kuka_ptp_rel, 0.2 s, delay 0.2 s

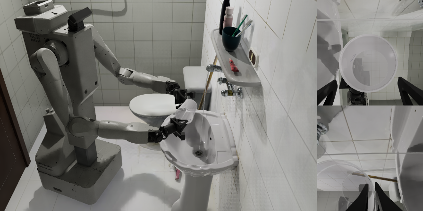R joints -35 -17 31 61 -120 -38 5, 798 -22 271, 58 81 4, -1 6 -100, 10. L joints 24 21 -18 -80 122 37 -9, 749 96 313, 64 -77 1, 0 1 100, 89. Torso joints -380. Camera 1199 -1404 1368, -32 76 -56, 92 38 0

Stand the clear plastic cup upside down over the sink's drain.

R: GRIP(3.1)
L: PTP_REL {A1 1.01, A2 -0.39, A3 -0.33, A4 1.29, A5 -0.25, A6 0.24, A7 0.48}
